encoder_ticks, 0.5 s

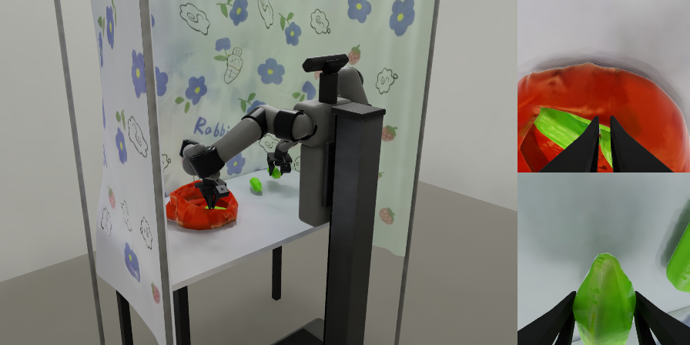R joints -61 48 -80 -83 -49 -18 -38, 479 -222 60, 29 1 -96, 39 91 13, 46. L joints -2 74 -8 -130 -45 -69 -71, 313 244 88, 1 0 -100, 15 99 0, 9. Camera -1064 1168 821, 72 -60 -34, -64 -77 0
1359,2589,1133,1109,1492,1842,1613,46,2022,2890,1956,572,1535,1265,1243,9

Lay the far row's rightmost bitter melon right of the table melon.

1405,2550,1143,1159,1457,1849,1641,41,2021,2890,1956,572,1535,1265,1242,10
